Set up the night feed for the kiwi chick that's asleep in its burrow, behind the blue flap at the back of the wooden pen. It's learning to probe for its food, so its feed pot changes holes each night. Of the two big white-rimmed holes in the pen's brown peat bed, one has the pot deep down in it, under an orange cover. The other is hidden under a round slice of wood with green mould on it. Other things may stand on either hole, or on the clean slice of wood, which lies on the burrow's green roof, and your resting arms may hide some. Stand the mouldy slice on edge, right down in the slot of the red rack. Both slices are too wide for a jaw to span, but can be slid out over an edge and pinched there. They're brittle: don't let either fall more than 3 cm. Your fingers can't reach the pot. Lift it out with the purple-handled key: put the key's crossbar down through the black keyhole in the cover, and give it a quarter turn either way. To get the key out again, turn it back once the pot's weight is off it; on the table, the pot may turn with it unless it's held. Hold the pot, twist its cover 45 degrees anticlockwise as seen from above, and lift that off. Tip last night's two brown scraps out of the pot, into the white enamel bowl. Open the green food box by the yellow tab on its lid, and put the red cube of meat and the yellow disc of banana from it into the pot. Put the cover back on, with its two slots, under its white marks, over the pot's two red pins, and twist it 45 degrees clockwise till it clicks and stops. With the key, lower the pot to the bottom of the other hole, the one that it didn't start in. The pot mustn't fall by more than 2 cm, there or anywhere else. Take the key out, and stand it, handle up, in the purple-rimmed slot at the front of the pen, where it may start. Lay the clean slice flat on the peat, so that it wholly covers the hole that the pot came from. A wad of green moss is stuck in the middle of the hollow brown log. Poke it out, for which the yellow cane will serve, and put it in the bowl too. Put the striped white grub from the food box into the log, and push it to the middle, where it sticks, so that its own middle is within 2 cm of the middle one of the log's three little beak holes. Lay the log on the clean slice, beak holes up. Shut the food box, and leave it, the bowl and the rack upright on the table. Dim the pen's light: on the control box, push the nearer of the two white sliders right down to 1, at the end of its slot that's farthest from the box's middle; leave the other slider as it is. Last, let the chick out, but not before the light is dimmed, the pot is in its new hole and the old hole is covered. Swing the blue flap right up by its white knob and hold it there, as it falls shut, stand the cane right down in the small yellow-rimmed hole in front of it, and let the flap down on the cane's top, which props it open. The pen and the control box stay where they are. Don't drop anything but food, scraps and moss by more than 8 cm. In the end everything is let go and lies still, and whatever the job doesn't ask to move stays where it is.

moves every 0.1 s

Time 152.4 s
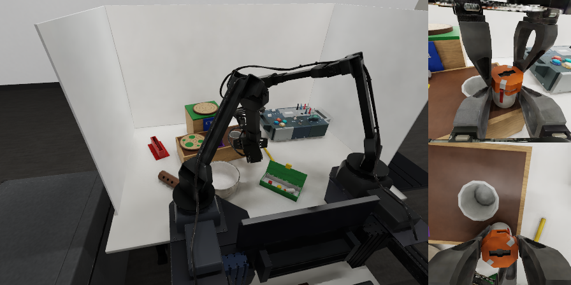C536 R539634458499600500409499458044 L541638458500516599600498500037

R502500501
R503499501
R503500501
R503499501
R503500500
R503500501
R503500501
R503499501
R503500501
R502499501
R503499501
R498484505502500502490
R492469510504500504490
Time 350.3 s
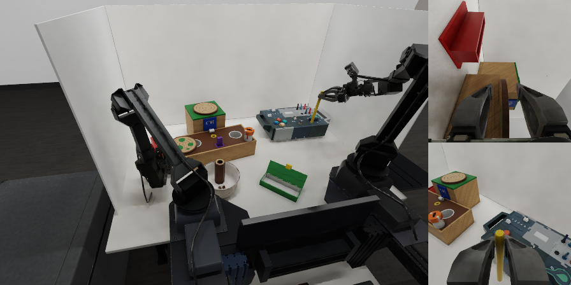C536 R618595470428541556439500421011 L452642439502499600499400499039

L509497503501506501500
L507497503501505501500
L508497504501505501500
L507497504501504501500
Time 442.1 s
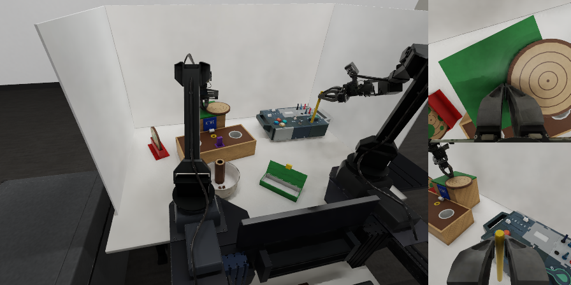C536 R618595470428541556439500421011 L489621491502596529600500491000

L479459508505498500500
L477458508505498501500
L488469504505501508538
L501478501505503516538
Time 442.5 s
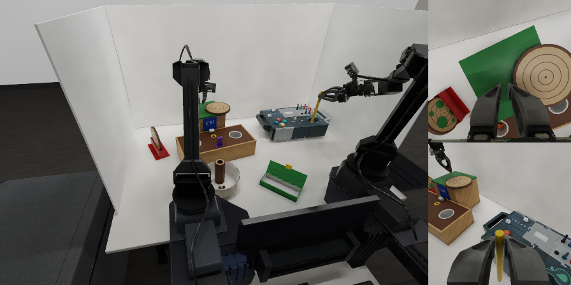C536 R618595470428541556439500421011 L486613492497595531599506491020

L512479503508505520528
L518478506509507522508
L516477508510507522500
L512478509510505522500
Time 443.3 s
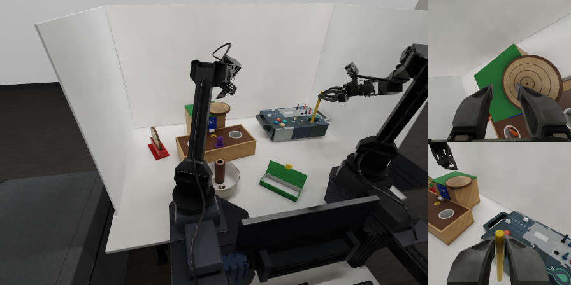C536 R618595470428541556439500421011 L502604495459576551582555483038

L519495510509505523500
L517497510508505523500
L518498510508505523500
L517496510509504523500
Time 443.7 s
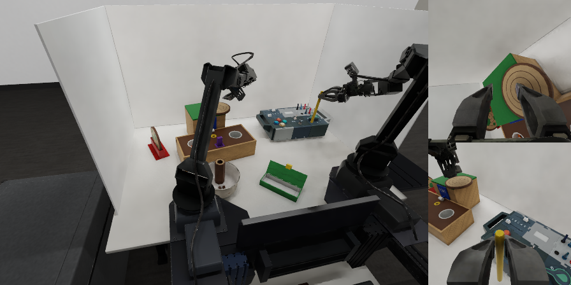C536 R618595470428541556439500421011 L511604497445559560563576483038

L519496511509505522500
L518496511510505522500
L517498512511505522500
L516499512511504522500
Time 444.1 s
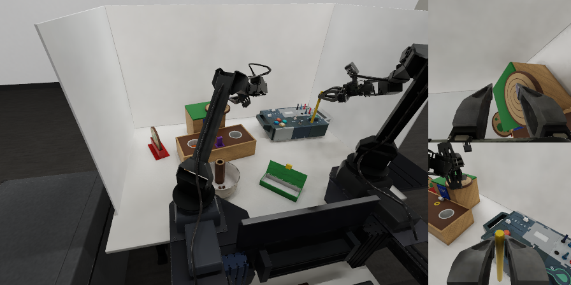C536 R618595470428541556439500421011 L519606499437537569540591487038

L515503512511504521500
L514505512512504521500
L512507511512504521500
L510508510512504521500
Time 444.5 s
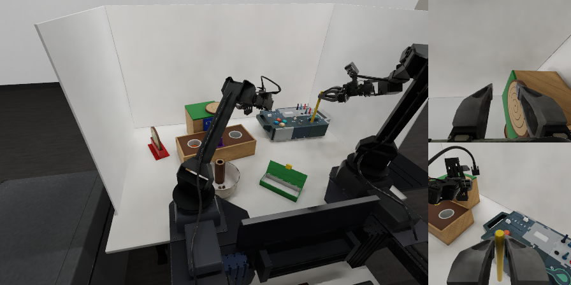C536 R618595470428541556439500421011 L526610501435513575515599496038

L505513508509503514500
L501515507506501508500
L498512506505500503500
L496509506505500502500
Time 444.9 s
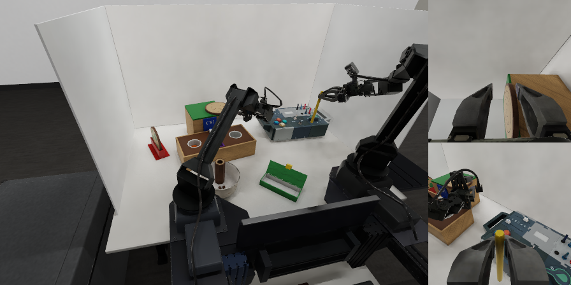C536 R618595470428541556439500421011 L528617502437504577505600500038

L496506505504500501500
L497504505504499501500
L496500505504499501500
L496497505503499500500
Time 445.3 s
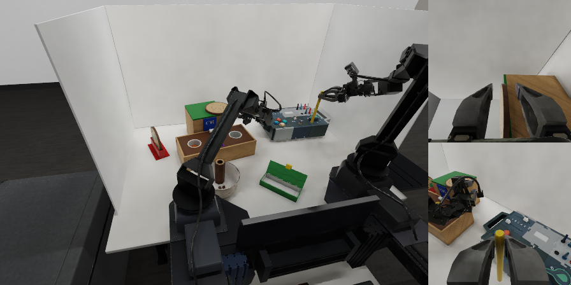C536 R618595470428541556439500421011 L528621502437502578504600501038

L496495504
L496494504503499500500
L496494504
L495497503
L494499502501499501500
L493501501
L493502500500499502500
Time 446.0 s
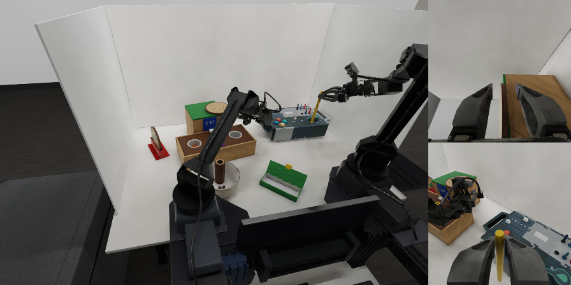C536 R618595470428541556439500421011 L528622502437502578503600500038

L493501501
L494499502
L494498502
L494498502
L494498502
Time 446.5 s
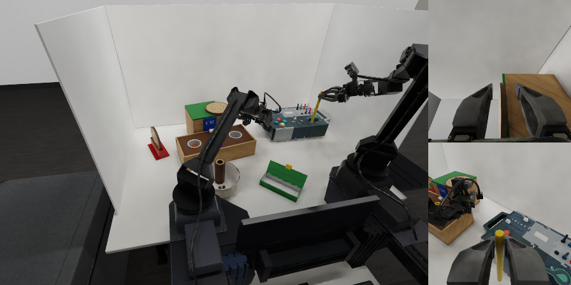C536 R618595470428541556439500421011 L528622501437502578502600500038

L495499502
L496500502
L496499502
L496498502
L496498502
L496498502
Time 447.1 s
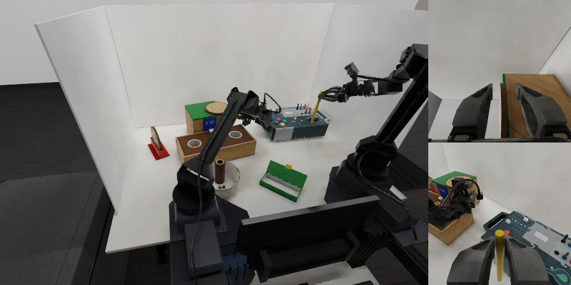C536 R618595470428541556439500421011 L527622501437501578502600500038

L496499502
L497500501
L497500501
L497498501
L497499501
L498498501
L499499501
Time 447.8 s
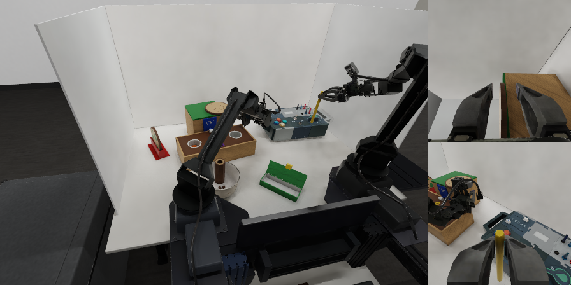C536 R618595470428541556439500421011 L527622502437501577502600500038

hold
L499498501
L499498501
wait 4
L494499499
L489499497
L484499495
L484494495
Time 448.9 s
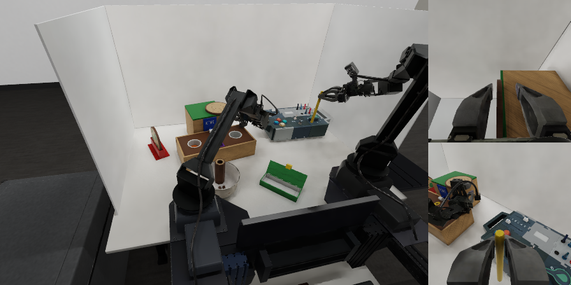C536 R618595470428541556439500421011 L523624500436501577501600500038

L486492495
L489493496
L490494496
L494493497
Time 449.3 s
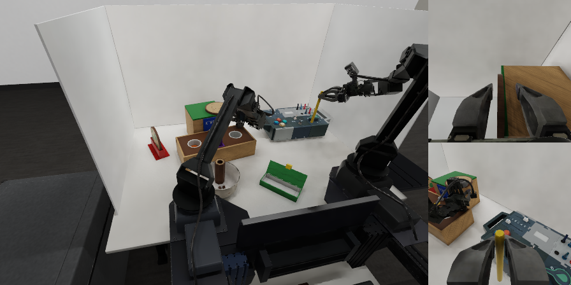C536 R618595470428541556439500421011 L519624499436501577501600500038

L495493498
L494494497
L493494497
L492494497
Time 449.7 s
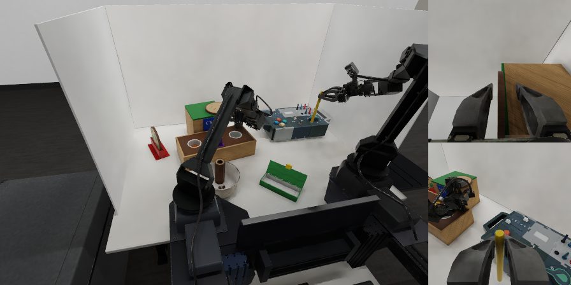C536 R618595470428541556439500421011 L517624498436501577501600500038

L495494498
L497494499
L500495499
L501494499
L501494499
L501494499
L500494499
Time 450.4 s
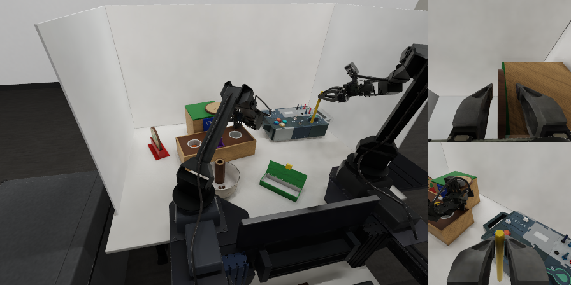C536 R618595470428541556439500421011 L516623498436501577501600500038

L501494499
L500495500
L501497500
L501497500
L501497500
L501497500
L501497500
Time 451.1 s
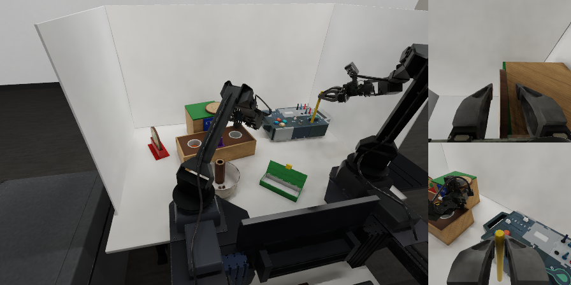C536 R618595470428541556439500421011 L516623498436501577501600500038

L501497500
L500498499
hold
hold
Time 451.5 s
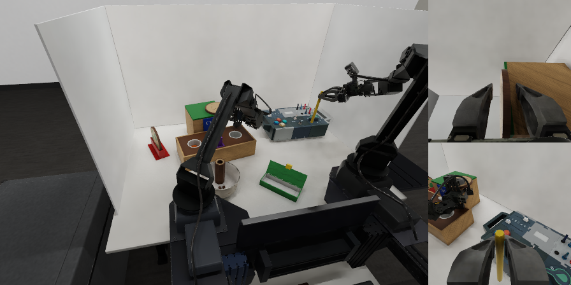C536 R618595470428541556439500421011 L516622498436500577502600501038

hold
hold
L501500500500500500462
L500500500500500500462
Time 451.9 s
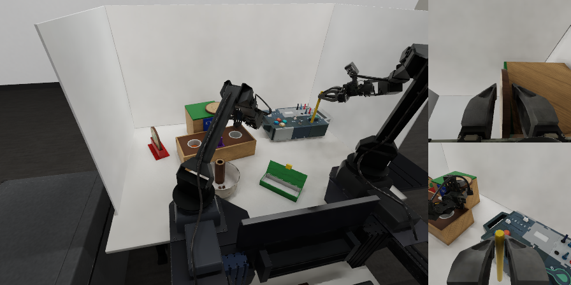C536 R618595470428541556439500421011 L516622498436501577502600501017

L500500500500500500476
L500500500500500500492
L500500500500500500492
L500500500500500500492
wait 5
L505494501
L509487502501501499492
L520485495
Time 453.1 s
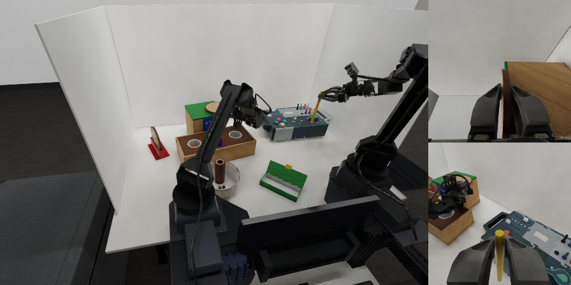C536 R618595470428541556439500421011 L516621498436501577502600500009

L530484489
L540489483500501501492
L542495480
L531497485
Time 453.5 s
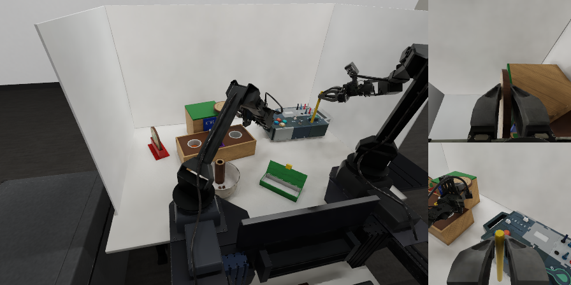C536 R618595470428541556439500421011 L528618492437501578502600500009

L528498484
L529498482
L524499485
L528502480
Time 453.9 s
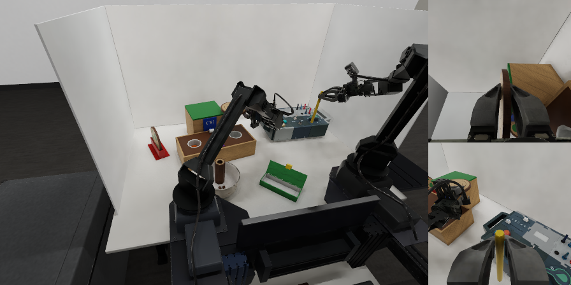C536 R618595470428541556439500421011 L536616486437501578503600501009

L528504476
L523505479
L525508477500500501492
L525510474
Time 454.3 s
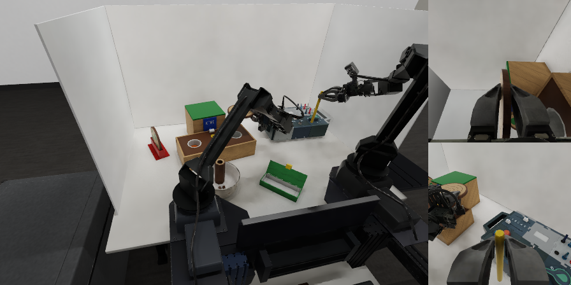C536 R618595470428541556439500421011 L544617478437501577503600501009

L520510478
L518518482500500500492
L513526486
L507533492501500499492
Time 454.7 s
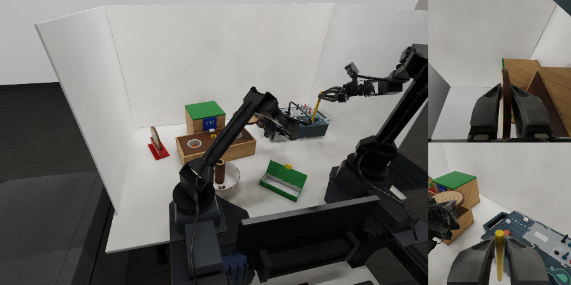C536 R618595470428541556439500421011 L549622472437501577504600502009

L503532496
L501524499
L501522500
L502520500
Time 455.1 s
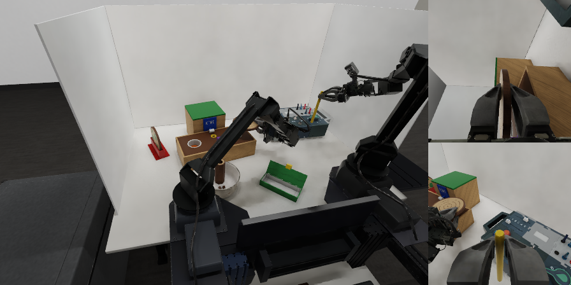C536 R618595470428541556439500421011 L549628472437501577505600502009

L501520500
L501518500500500500492
L501515500
L501512500
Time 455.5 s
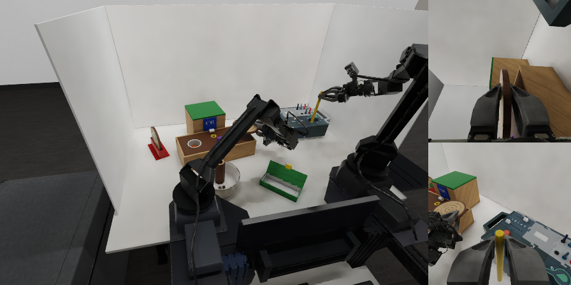C536 R618595470428541556439500421011 L549632472437501577505600503009

L501509500
L501507500
L501507500
L499509499499500502492
L498511498498500503492
L497512496498500504492
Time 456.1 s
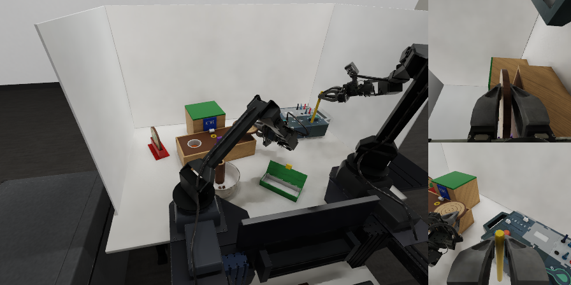C536 R618595470428541556439500421011 L549633472437501577505600503009

L496512496497500504492
L497512496498500503492
L498510497498500503492
L499508498
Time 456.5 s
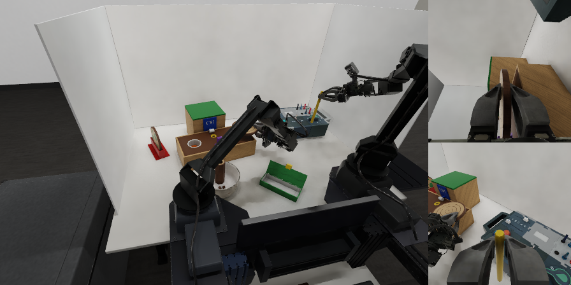C536 R618595470428541556439500421011 L549634471436501577504600502009

L499508498
L499509498
L499508498
L499506498
L499505499
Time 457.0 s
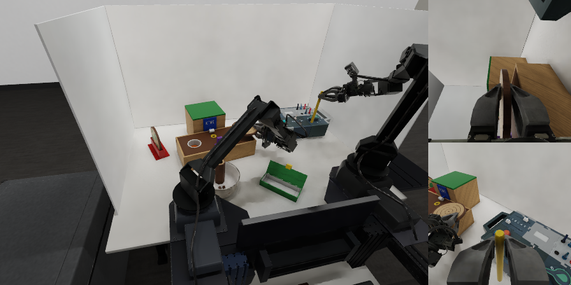C536 R618595470428541556439500421011 L549635471436501577504600501009

L499505499
L499505499
L500505498
L500505498
L499505499
L499505499
L499505499
L499505499
L498510499
L498512499
L499512499
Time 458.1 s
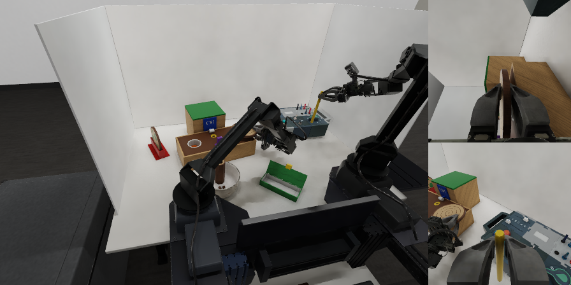C536 R618595470428541556439500421011 L548638470436501577501600500009

L500511499
L500509500
L501507501
L501507501
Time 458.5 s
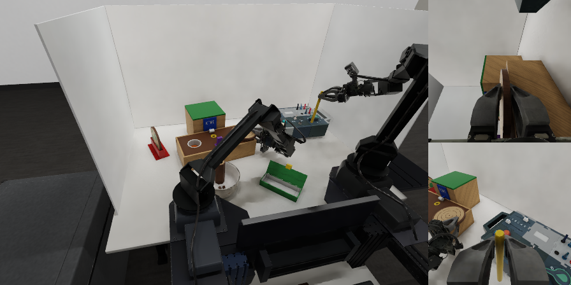C536 R618595470428541556439500421011 L548641470437501577501600500009

L501508500
L500506501
L500504501
L500503501
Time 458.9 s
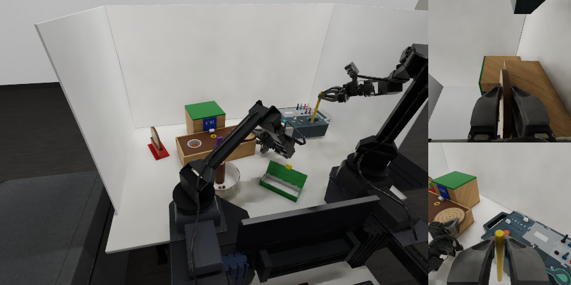C536 R618595470428541556439500421011 L548642470437500578501600500009

L500502501
hold
L500502501
hold
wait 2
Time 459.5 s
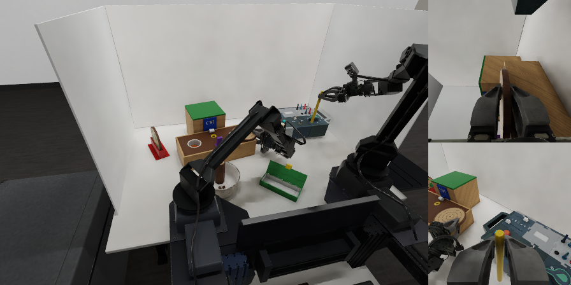C536 R618595470428541556439500421011 L548642470437500577501600500009

L499502501
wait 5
L499501500500500499526
L499501500500500499526
L499500500500500500519
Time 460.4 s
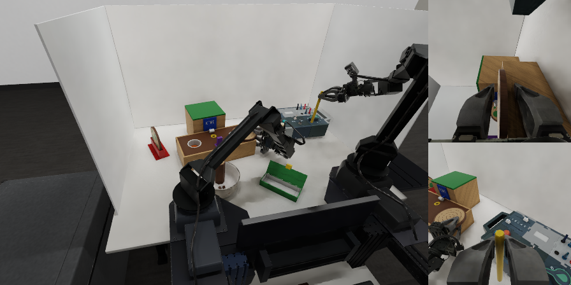C536 R618595470428541556439500421011 L548643470437502577503600500033

L500498499
L500497499
L500497499
L501496499
L507495501
L512495503
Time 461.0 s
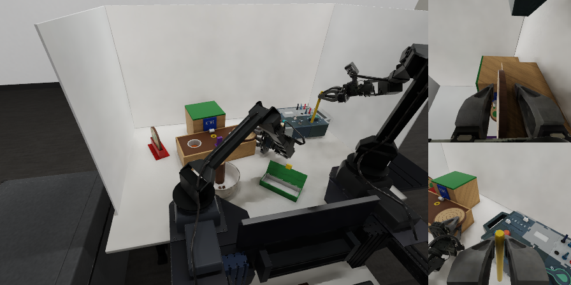C536 R618595470428541556439500421011 L548643471437502577503600501034

L516494504
L513494501
L511494500
L512493500
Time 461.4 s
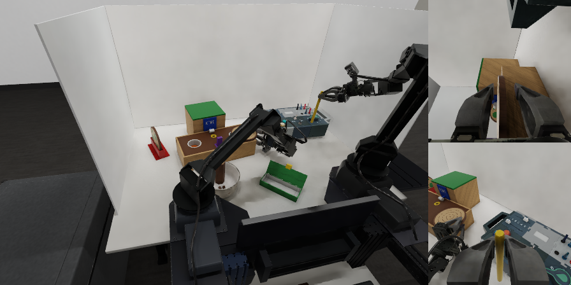C536 R618595470428541556439500421011 L551643473436502577504600500034

L514493500
L515493499
L514494499
L514493499
